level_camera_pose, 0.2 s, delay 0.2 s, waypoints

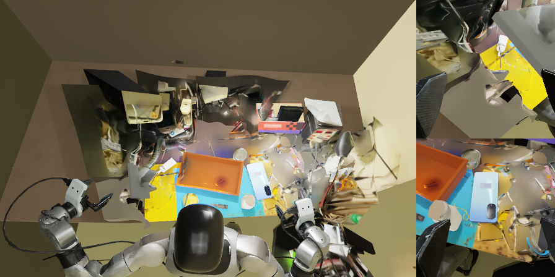R 283 922 156, -25 59 77, 96 5 28, 82. L -351 852 191, 45 58 68, 85 -5 -53, 82. Camera 1113, 0 92 40, 100 0 0
R571731289475559577596505528082 L412713298545558568585495447082

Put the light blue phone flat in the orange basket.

R569733292
